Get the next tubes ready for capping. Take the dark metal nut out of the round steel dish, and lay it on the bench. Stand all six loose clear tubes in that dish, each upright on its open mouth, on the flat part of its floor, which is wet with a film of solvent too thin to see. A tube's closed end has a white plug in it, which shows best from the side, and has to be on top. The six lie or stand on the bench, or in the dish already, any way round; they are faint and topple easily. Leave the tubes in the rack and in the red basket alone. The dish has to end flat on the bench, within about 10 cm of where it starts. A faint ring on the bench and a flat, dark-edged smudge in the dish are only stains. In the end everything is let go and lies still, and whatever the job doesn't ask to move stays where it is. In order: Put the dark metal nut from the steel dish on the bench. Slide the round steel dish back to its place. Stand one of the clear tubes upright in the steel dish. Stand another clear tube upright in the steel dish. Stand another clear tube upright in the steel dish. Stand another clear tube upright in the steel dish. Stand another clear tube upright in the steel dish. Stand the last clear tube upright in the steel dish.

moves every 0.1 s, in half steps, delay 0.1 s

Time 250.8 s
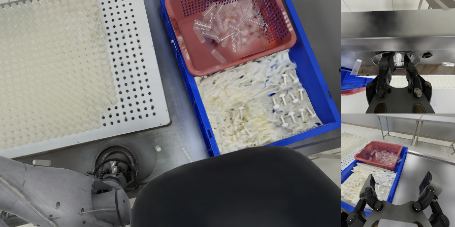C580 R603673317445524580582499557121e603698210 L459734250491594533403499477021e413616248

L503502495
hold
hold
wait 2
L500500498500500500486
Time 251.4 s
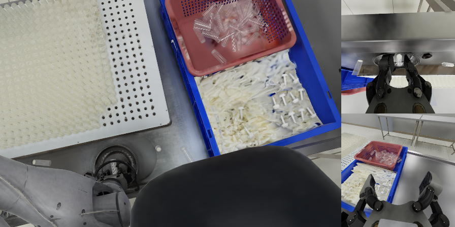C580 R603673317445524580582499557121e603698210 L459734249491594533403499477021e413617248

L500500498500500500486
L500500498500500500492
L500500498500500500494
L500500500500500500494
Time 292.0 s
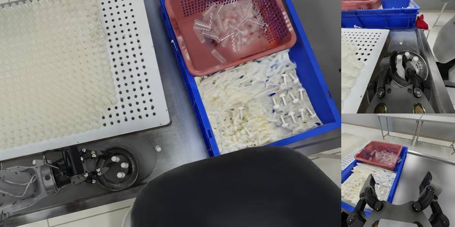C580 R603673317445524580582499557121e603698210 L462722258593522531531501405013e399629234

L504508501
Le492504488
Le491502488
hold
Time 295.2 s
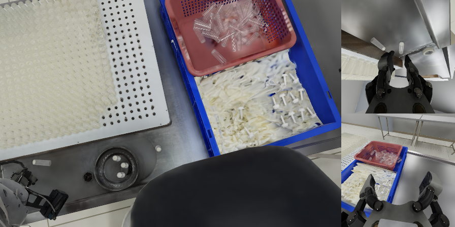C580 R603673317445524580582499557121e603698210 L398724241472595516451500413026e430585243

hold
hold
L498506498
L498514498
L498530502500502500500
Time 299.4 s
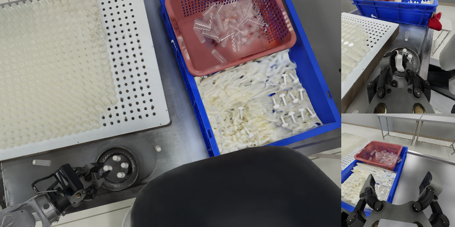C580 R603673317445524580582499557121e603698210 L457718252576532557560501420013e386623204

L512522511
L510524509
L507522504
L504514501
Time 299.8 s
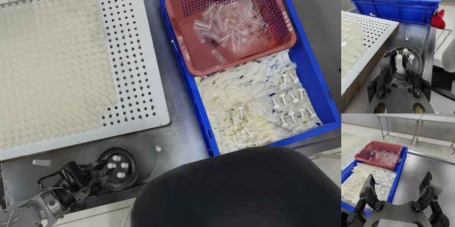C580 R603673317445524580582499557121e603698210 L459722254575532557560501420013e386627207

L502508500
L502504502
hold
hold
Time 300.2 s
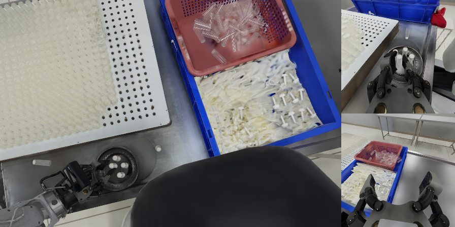C580 R603673317445524580582499557121e603698210 L460724254576532557560501420013e387628209

hold
hold
L500500502500500500514
L500500500500500500507
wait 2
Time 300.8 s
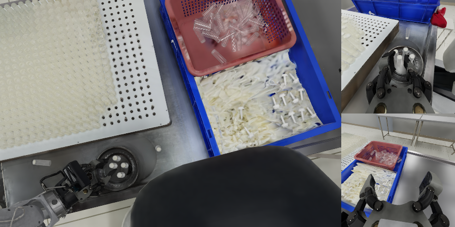C580 R603673317445524580582499557121e603698210 L460724254576532557560501420021e387628209

hold
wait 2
L495494497
L489490493
L476482486497506505500
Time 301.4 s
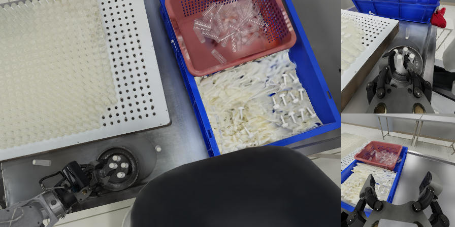C580 R603673317445524580582499557121e603698210 L459723254575532557560501420020e387627208

L468476480494514509500
L450480484491538522536
L440488486484558535536
L425494497488572551524
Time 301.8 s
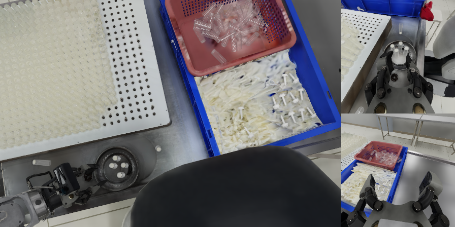C580 R603673317445524580582499557121e603698210 L452720248582544538542499409041e389616209

L425498495493582558506
L423498503501586560500
L426496512507586559500
L428494520518584555500
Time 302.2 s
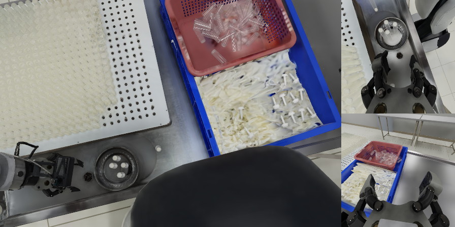C580 R603673317445524580582499557121e603698210 L437720246565576490484500401055e402597227

L429492523523586552500
L432492521530584548500
L435494522538584542500
L440504513541584534500
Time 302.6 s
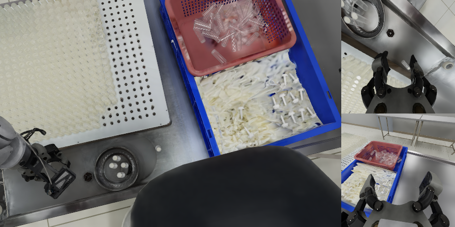C580 R603673317445524580582499557121e603698210 L422720250521596480428501430055e418585234

L445510508543586526500
L452514501543580518500
L457516498540574511500
L468512495530550505500
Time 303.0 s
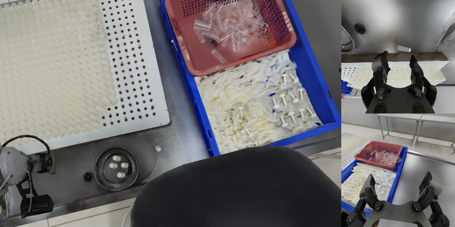C580 R603673317445524580582499557121e603698210 L411722254499600510401500487055e422581234

L479510491518530500500
L489506495508514500500
L495502495
hold
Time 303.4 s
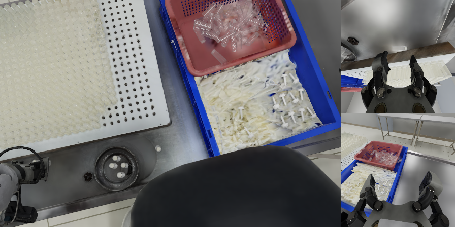C580 R603673317445524580582499557121e603698210 L407724253501598521400499507055e419583234

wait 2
L500508502
L499516504
L501530506
L500542508
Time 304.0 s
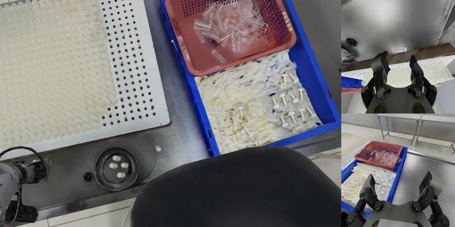C580 R603673317445524580582499557121e603698210 L407725253501598521400499507055e419584234

L503542507
L503538505
L502526502
L502516502
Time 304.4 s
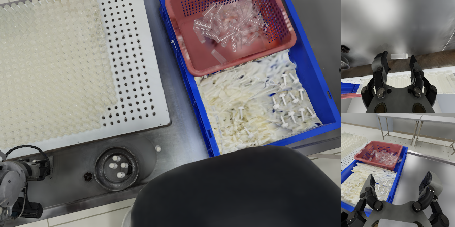C580 R603673317445524580582499557121e603698210 L407734254501598521400499508055e415591238

L502508502
hold
hold
hold
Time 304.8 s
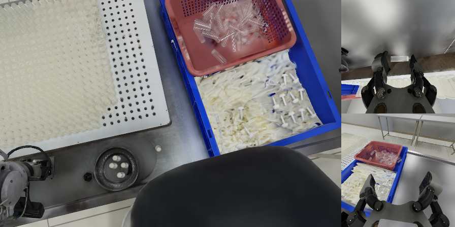C580 R603673317445524580582499557121e603698210 L407735254501598521400499508055e415593239

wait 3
L500500502500498500482
L500500500500498500482
L500500500500500500489
L500500498500500500490
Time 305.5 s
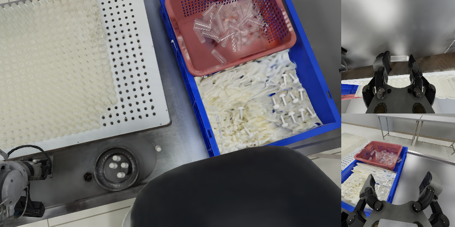C580 R603673317445524580582499557121e603698210 L407735255500598522400499507048e415593238

L500500498500500500490
L500500500500500500490
L501492496500498500490
L499486494500494500490
L500476482500472500490
L502470472500450500490
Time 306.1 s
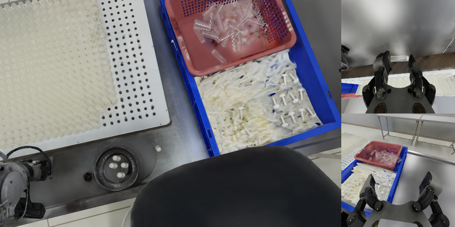C580 R603673317445524580582499557121e603698210 L407733253499598521400499501048e414592237

L509476469500424498490
L511484472500408498490
L517496481501404496490
L516502493502402498490
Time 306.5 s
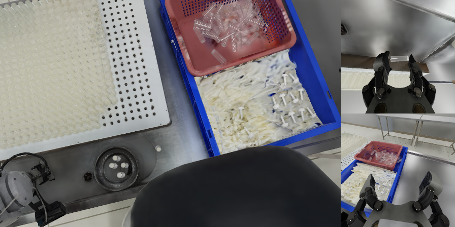C580 R603673317445524580582499557121e603698210 L407730247489598518412498453048e411588230

L515504499502402498490e466526478
L515506497502402498490e469530483
L511510498502412500490
L511512498502422498490
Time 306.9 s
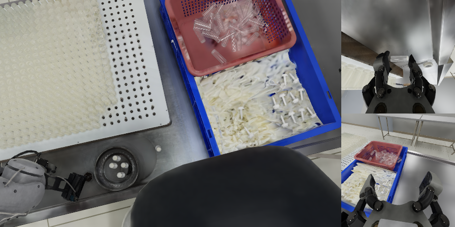C580 R603673317445524580582499557121e603698210 L408731245478598504475499403048e403593224

L506516501500450498490
L502520502500474500490
L500518502500488500490
L500512498
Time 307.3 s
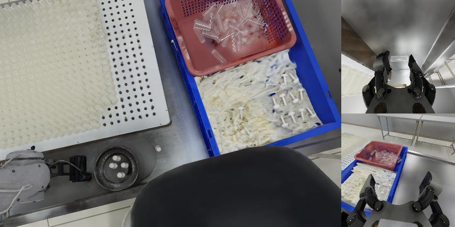C580 R603673317445524580582499557121e603698210 L409734245479598498508499400048e399598224

L500506500
hold
hold
hold
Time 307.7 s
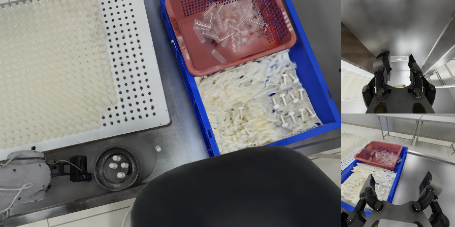C580 R603673317445524580582499557121e603698210 L409735244479598497509499400048e399600224

L502500502502500500514
L502500502502500500509
L500500498500500500505
hold
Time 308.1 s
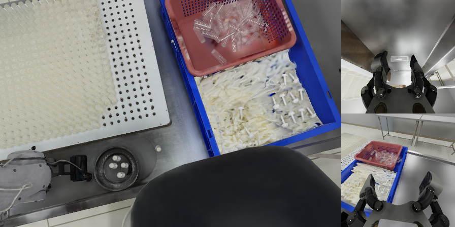C580 R603673317445524580582499557121e603698210 L409735245479598498509500400057e399600224

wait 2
L500492500
L500484500
L500470502500510502500
L498462500500520502500
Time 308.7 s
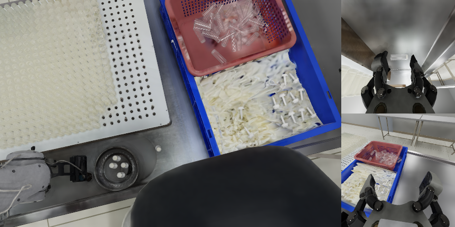C580 R603673317445524580582499557121e603698210 L410733244479598498507499400056e400598223

L498466500501548504500
L499472496503572507500
L501480488501586506471
L499486485503594507471
